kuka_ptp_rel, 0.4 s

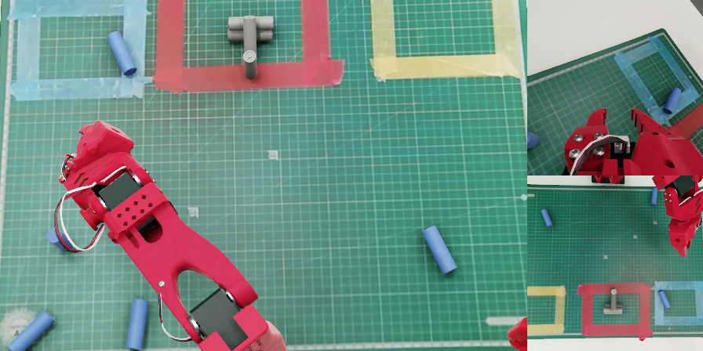R joints -39 8 10 29 119, 234 196 82, 53 42 -73, 81 -50 30, 24. Camera -10 1 871, 26 1 -96, 0 -100 -1

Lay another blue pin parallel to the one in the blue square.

PTP_REL {A1 -7.48, A2 -5.72, A3 0.99, A4 10.19, A5 7.96}
GRIP(23.0)
